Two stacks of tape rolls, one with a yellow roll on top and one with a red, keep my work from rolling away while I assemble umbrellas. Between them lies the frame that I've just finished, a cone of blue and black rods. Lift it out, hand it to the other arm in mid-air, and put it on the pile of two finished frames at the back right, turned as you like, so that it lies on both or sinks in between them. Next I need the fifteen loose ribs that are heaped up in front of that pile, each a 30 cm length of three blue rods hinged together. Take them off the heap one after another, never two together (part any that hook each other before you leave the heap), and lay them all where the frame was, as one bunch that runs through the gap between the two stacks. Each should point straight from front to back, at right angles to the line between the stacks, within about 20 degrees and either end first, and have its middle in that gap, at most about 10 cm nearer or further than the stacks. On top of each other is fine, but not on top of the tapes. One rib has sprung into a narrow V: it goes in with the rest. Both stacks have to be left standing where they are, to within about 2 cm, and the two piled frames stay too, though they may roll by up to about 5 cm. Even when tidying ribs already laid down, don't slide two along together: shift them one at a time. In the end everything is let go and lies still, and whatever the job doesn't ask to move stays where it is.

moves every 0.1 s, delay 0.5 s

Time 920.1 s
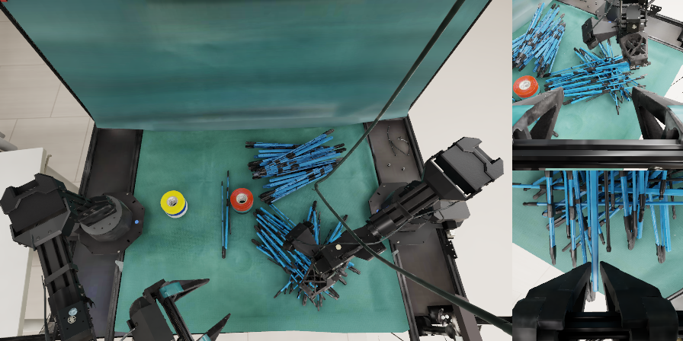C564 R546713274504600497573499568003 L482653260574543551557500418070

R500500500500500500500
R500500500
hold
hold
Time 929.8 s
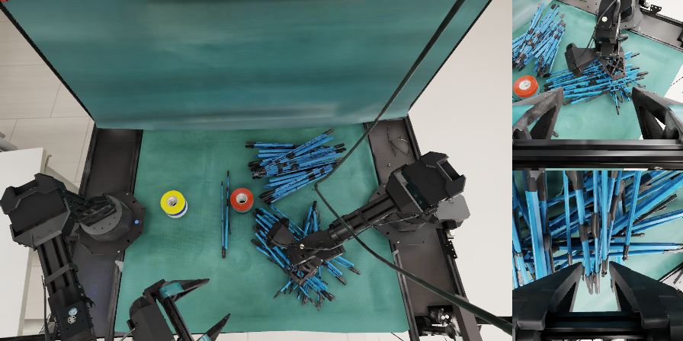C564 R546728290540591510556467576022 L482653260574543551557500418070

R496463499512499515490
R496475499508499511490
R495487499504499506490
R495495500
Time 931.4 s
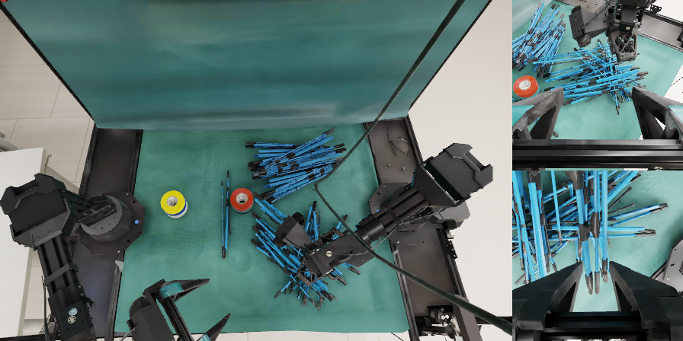C564 R545710290522594525563467570022 L482653260574543551557500418070

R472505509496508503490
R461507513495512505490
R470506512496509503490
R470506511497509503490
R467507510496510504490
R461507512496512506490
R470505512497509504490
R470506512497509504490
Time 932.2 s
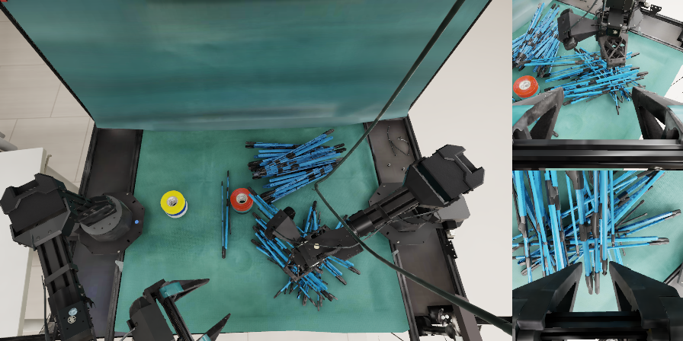C564 R535711293520596518571473565022 L482653260574543551557500418070

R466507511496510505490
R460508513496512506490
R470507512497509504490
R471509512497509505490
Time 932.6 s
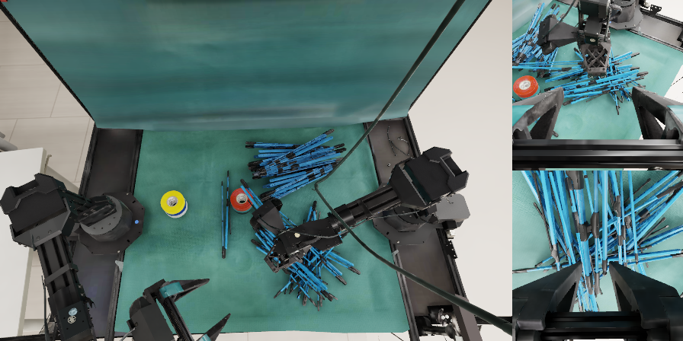C564 R524713295516598512579480558022 L482653260574543551557500418070

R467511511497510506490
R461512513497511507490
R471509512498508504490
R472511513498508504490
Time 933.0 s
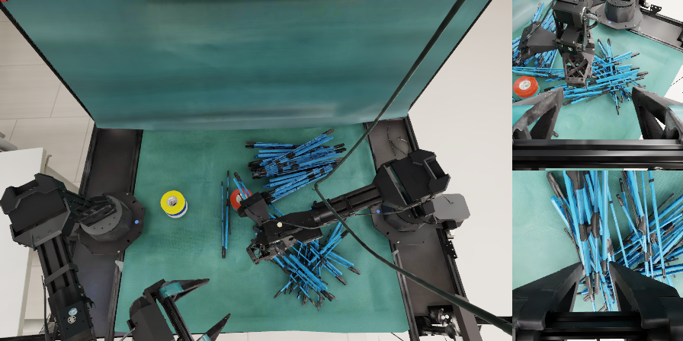C564 R513715298512599507586486549022 L482653260574543551557500418070

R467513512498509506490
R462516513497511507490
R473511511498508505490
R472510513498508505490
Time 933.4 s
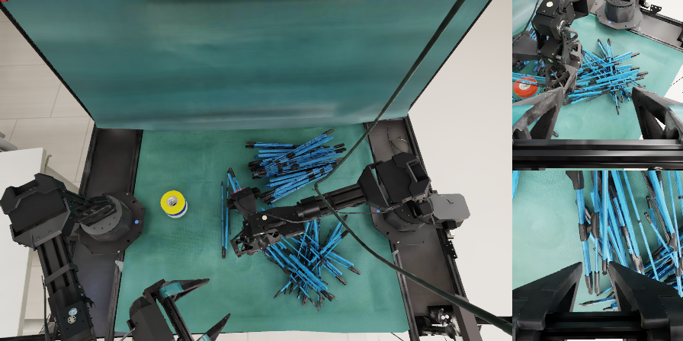C564 R502719300506600503592493539022 L482653260574543551557500418070

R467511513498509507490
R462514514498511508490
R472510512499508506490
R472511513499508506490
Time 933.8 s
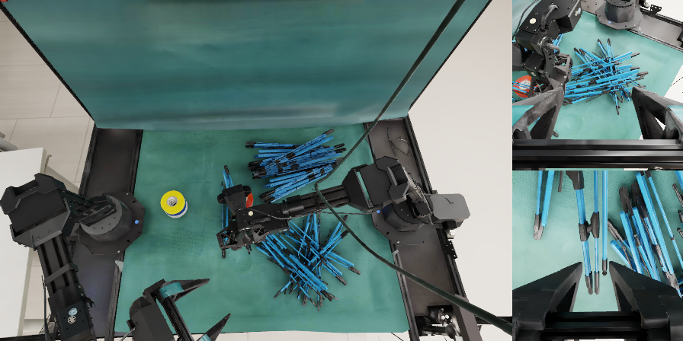C564 R491725303501600501596499530022 L482653260574543551557500418070

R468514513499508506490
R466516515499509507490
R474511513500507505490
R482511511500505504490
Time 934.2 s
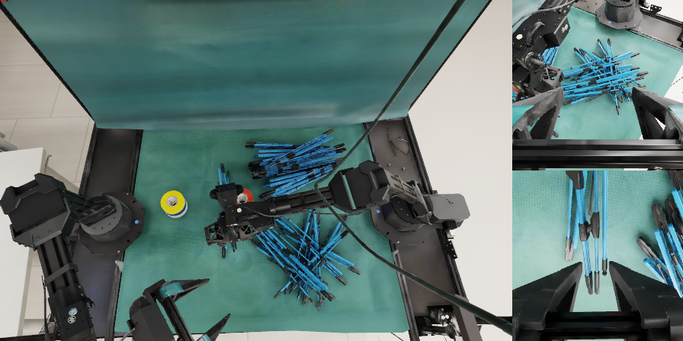C564 R480730305494600500598506518022 L482653260574543551557500418070

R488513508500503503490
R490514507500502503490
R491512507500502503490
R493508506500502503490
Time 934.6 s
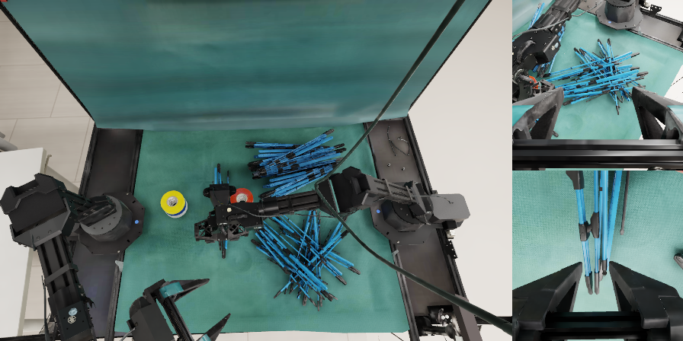C564 R471736307489599499599511510022 L482653260574543551557500418070

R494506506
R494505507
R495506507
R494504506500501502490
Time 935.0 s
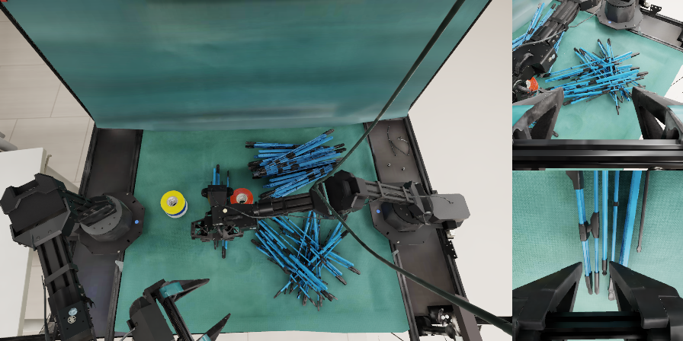C564 R468742308487599500599513507022 L482653260574543551557500418070

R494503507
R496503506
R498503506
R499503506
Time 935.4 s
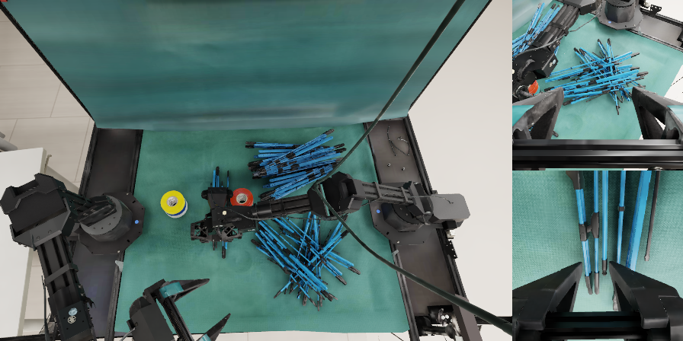C564 R467745308486599500599514506022 L482653260574543551557500418070

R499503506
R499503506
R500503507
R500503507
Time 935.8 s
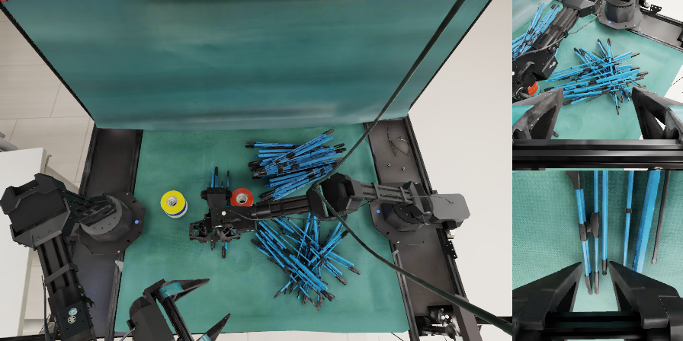C564 R465745308484599500599516506022 L482653260574543551557500418070

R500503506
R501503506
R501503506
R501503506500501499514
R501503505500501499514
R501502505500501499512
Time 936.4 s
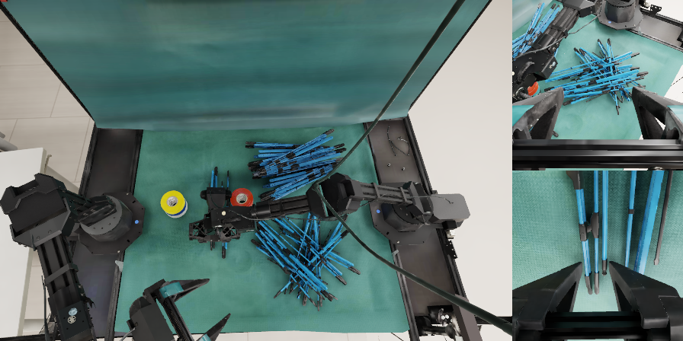C564 R465745308483599500598517506022 L482653260574543551557500418070

R502502504
R502502503
R502502503
R502502503
R512483503499498498500
R523464503499495497500
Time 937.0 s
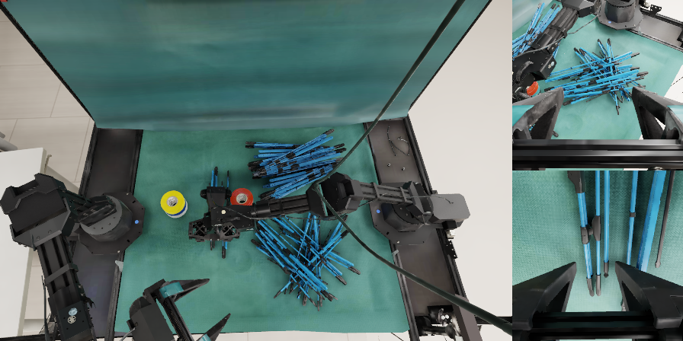C564 R465745309483599500598517505034 L482653260574543551557500418070

R532459502498492496500
R534458499497489497500
R532466496496488497500
R534471496496487496506
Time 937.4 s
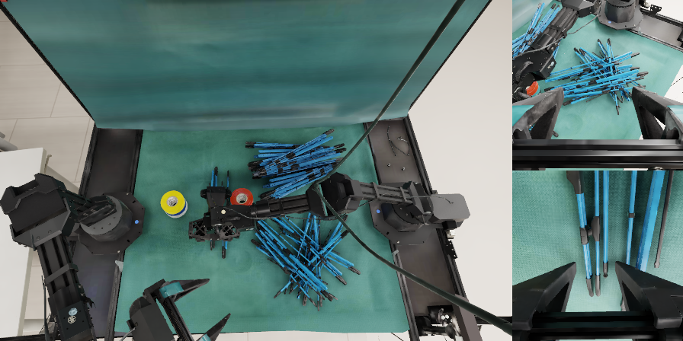C564 R466745309485599500599515505035 L482653260574543551557500418070

R537473496496487496506
R533476497497489497500
R534477496497488496500
R537477497497487495500
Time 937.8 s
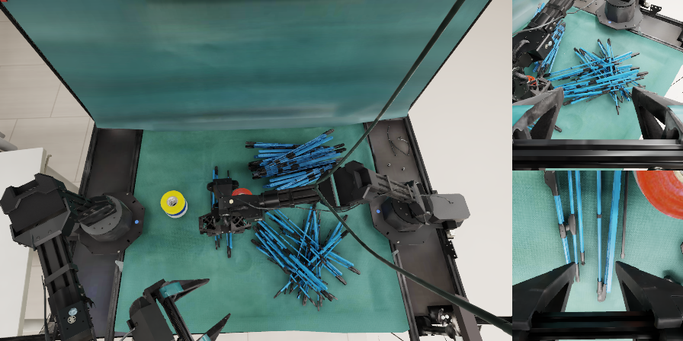C564 R478737312494600496598507516035 L482653260574543551557500418070

R533479496498488496500
R534479498498488496505
R538480497498486495505
R533481497499488495500
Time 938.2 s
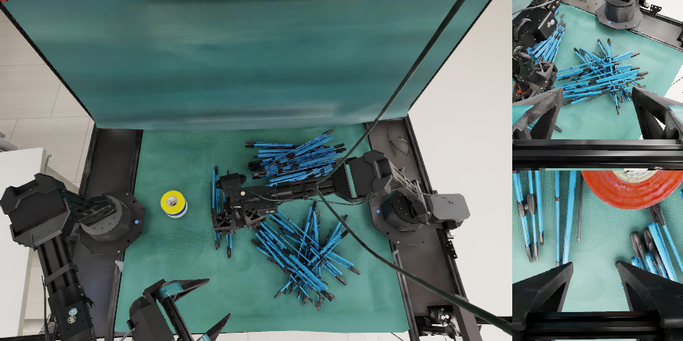C564 R490732313502600492595500530040 L482653260574543551557500418070

R534481498499488495500
R534483498499488495500
R532483498499488496500
R521487497500492497500
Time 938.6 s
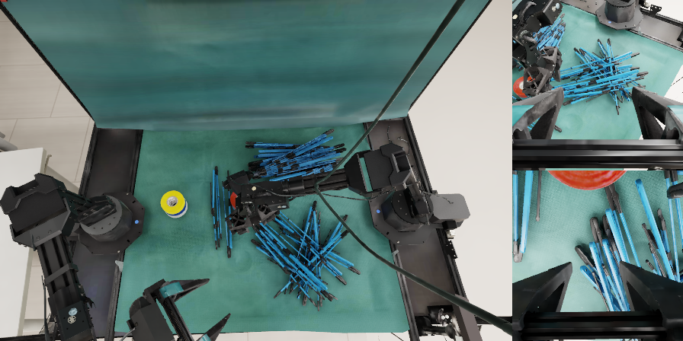C564 R503728314511599491589494545045 L482653260574543551557500418070

R518489497500493498505
R518490496500493498505
R517489495500493498500
R515490494500494499500
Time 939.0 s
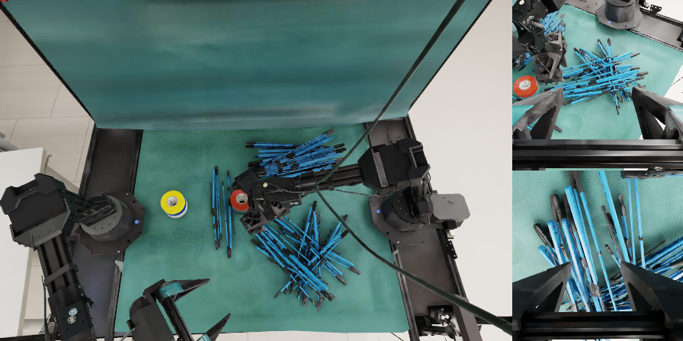C564 R515724315520598492582488556045 L482653260574543551557500418070

R512492494500494499500
R511492493500494499500
R511492493500495499500
R511492494499495500500
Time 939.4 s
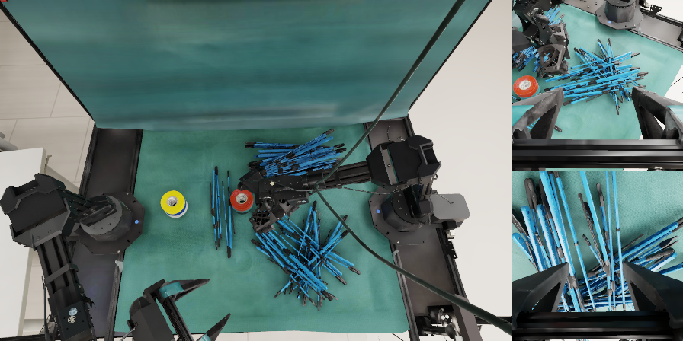C564 R520722316524597494578484561049 L482653260574543551557500418070

R510493494499495500500
R507494494500496500500
R504495494500497500500
R503495493
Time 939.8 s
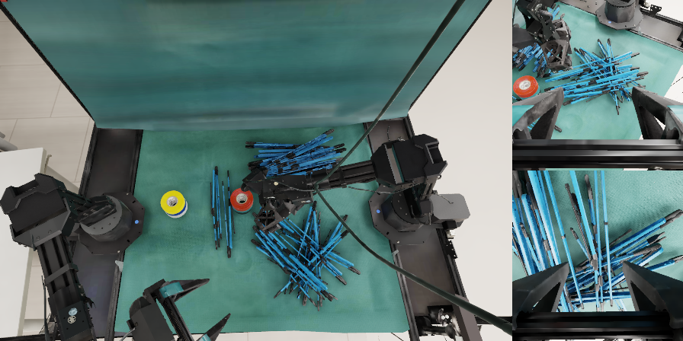C564 R524721317527596495575482564049 L482653260574543551557500418070

R502495493
R502496493
R502496493
R502497495
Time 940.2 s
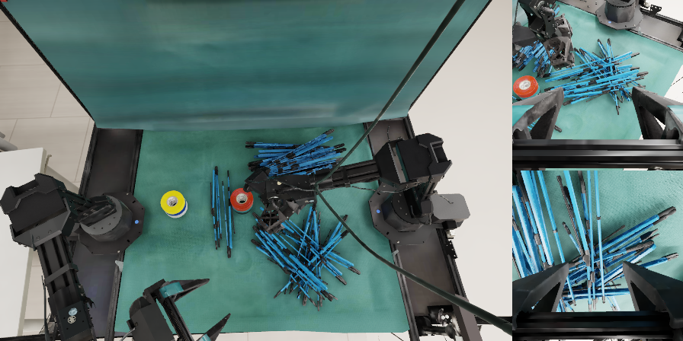C564 R526720317528596496573482566049 L482653260574543551557500418070

R501498497
hold
hold
hold
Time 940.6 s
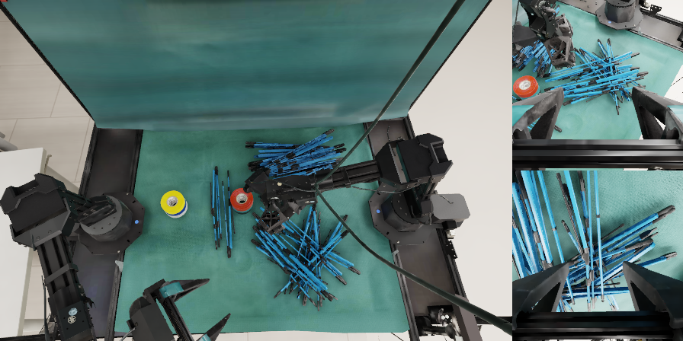C564 R526719316528596496572482567049 L482653260574543551557500418070

R504513497499499501500
R507525494
R507528492499499502500
R504519494
R504517497
R504517499
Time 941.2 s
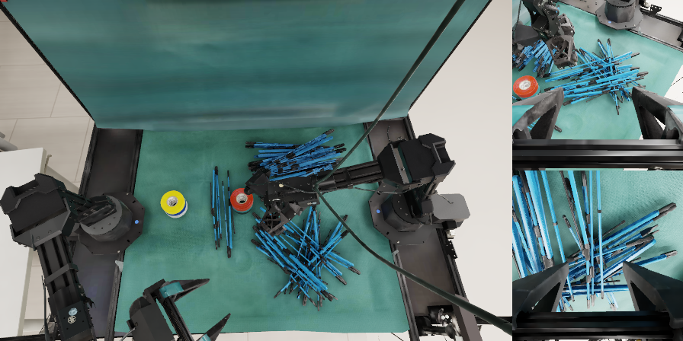C564 R527720315527596496571482568049 L482653260574543551557500418070

R504517499
R504516499
R504516499
R503515499
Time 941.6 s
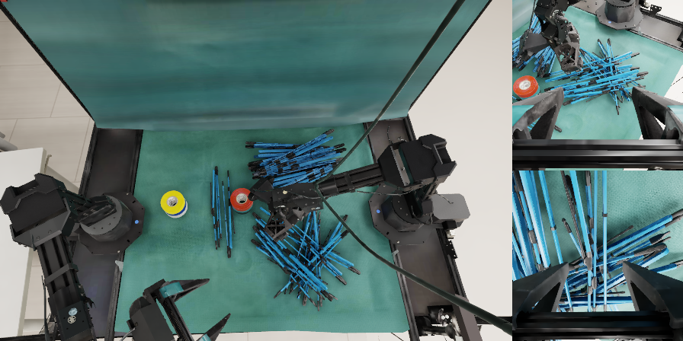C564 R529727313525597496571484569049 L482653260574543551557500418070

R504515499
R504515499
R504515499
R503511500
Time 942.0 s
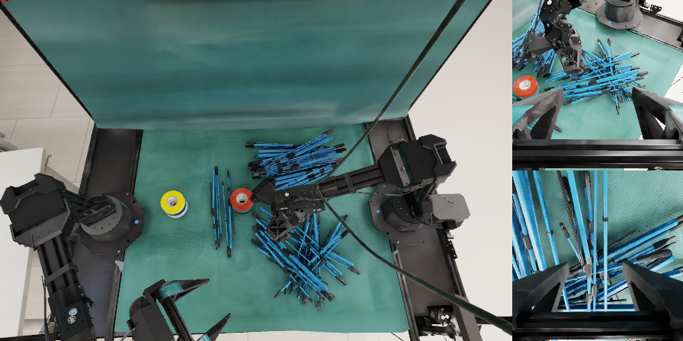C564 R530731313524597496571485569049 L482653260574543551557500418070

R503509500
R502507500
R502507500
R502507500
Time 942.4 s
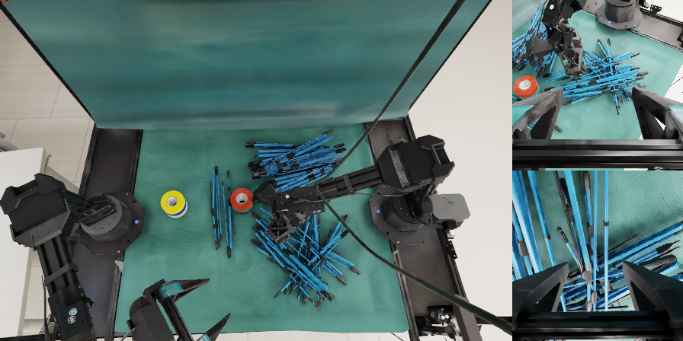C564 R531733313524597496571485569049 L482653260574543551557500418070

R502507500
R501505499
R500503500
hold
hold
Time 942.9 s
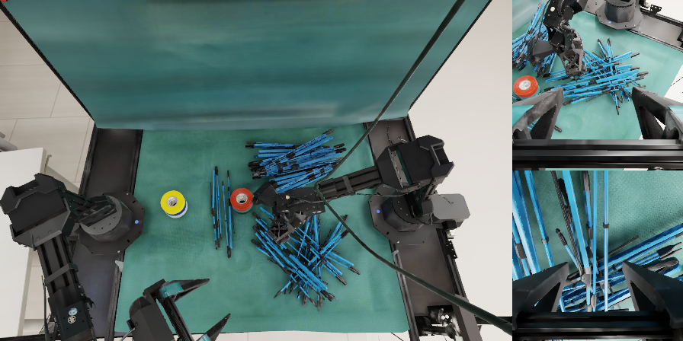C564 R531735313525597496571485569049 L482653260574543551557500418070

hold
hold
R500499500500500500460
R500500500500500500460
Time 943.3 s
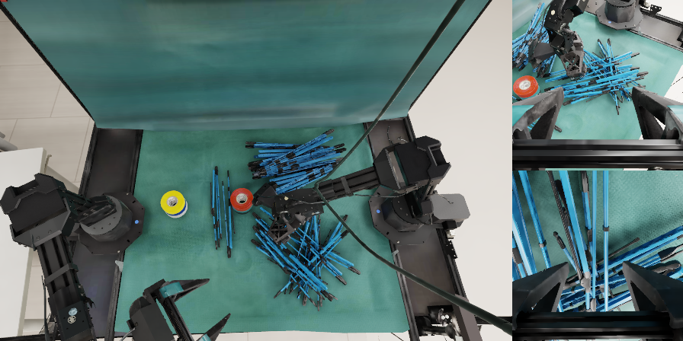C564 R531736313526597496571484569049 L482653260574543551557500418070

R499499500500500500465
R500500500500500500476
R500500500500500500476
R500500500500500500476
R500488500
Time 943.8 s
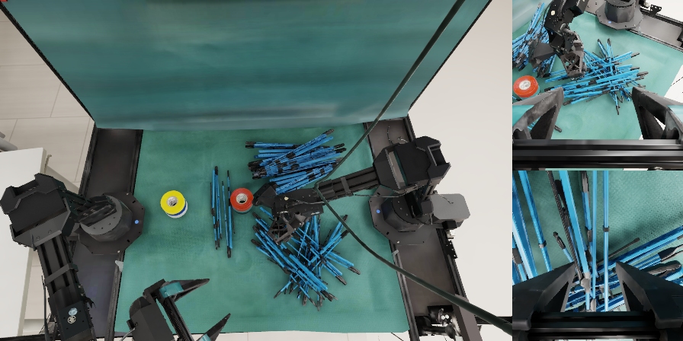C564 R531736313526597496571484569024 L482653260574543551557500418070

R500477500
R498460500504500504490
R496446501508500509490
R495437501511500513490
R495435501513500514490
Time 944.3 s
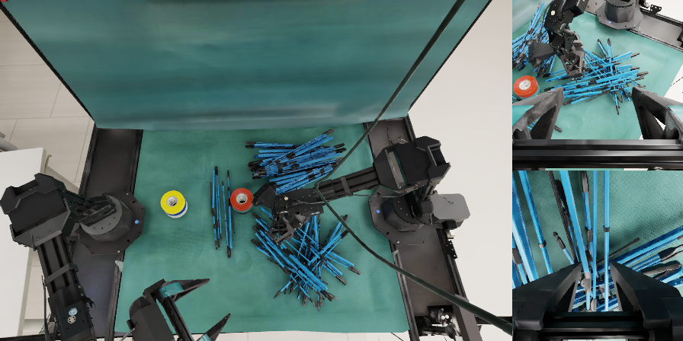C564 R532736313527596496571483569024 L482653260574543551557500418070

R495455502509500510490
R496476501504500506490
R497489502501501503490
R497492502501501503490
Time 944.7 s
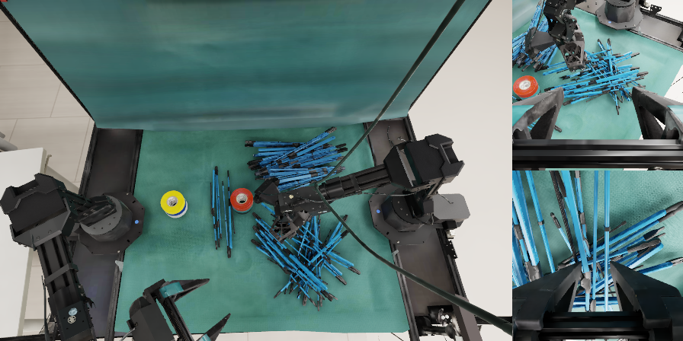C564 R532722313522598503571482568024 L482653260574543551557500418070

R496492502501501503490
R496493501500501503490
R497495501
R498497501
